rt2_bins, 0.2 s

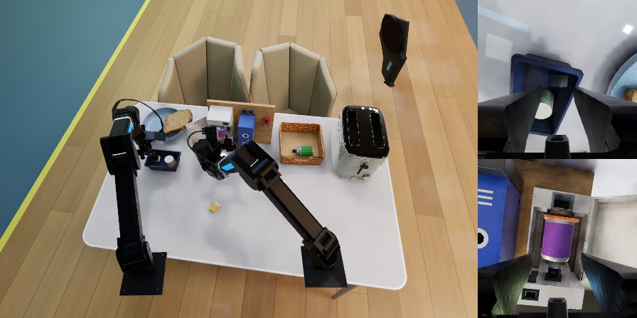R 518 48 161, 93 -16 -32, 12 98 -13, 61. L 521 360 82, 4 -11 -99, 99 10 2, 38. Camera -191 -28 1101, 54 0 -84, -4 -100 -3

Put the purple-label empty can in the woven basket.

0 129 129 127 134 125 126 68 128 128 133 126 128 129 137
